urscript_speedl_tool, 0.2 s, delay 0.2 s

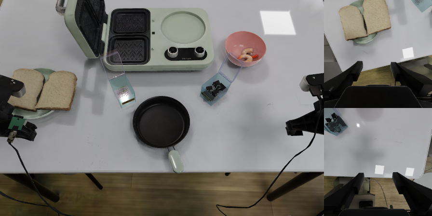R 346 539 236, 6 97 22, 99 -8 9, 70. L -345 539 232, -9 98 20, 93 15 -33, 69. Camera 680, 0 88 47, 100 0 0

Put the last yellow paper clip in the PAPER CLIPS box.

halt
